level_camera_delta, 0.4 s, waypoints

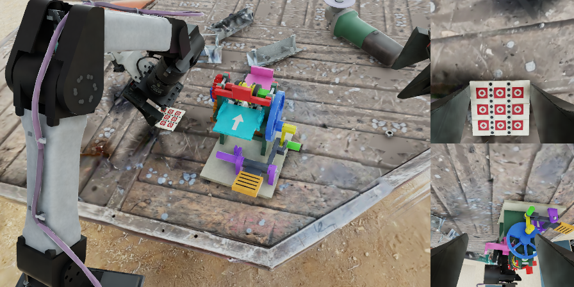R 316 384 435, -26 96 5, -21 0 -98, 78. L -189 534 538, -57 78 24, 38 0 92, 69. Camera 558, -6 78 62, 100 8 0

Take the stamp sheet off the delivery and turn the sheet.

R500500500500500500499 L501510499500500500489
